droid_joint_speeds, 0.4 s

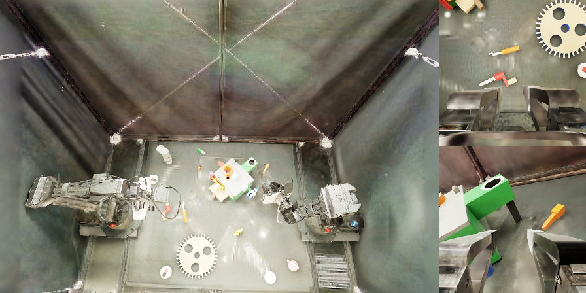R joints 6 6 72 74 -67 11, 166 -222 83, 84 43 -33, 31 -88 -36, 33. L joints 0 -38 27 0 84 0, 2 254 275, 0 -29 -96, -100 0 0, 24. Camera -223 0 1250, 44 0 -90, 2 -100 1

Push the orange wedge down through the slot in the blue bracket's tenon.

[-0.98, -0.61, -0.05, -0.54, 1.20, 0.38, 0.44, 0.00, 0.00, 0.00, 0.00, 0.00, 0.00, 0.58]
